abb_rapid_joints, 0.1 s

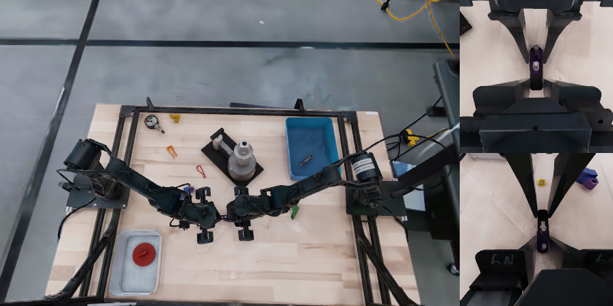R joints 12 118 63 5 3 3, -82 21 17, -7 64 -77, 99 11 1, 18. L joints -17 101 49 -5 -14 160, -87 66 39, 7 -57 -82, -99 -11 0, 15. Camera -297 23 1031, 42 1 -91, 3 -100 1
T_ROB_R: MoveAbsJ [12.2,118.0,63.1,4.7,3.3,2.7], vmax, fine, tool0;
T_ROB_R: g_MoveTo 18.3;
T_ROB_L: MoveAbsJ [-16.9,101.2,49.1,-4.9,-14.3,159.6], vmax, fine, tool0;
T_ROB_L: g_MoveTo 15.0;

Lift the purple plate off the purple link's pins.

T_ROB_R: g_MoveTo 0.0;
T_ROB_L: MoveAbsJ [-17.0,99.9,50.0,-7.2,-14.5,159.2], vmax, fine, tool0;
T_ROB_L: g_MoveTo 0.0;
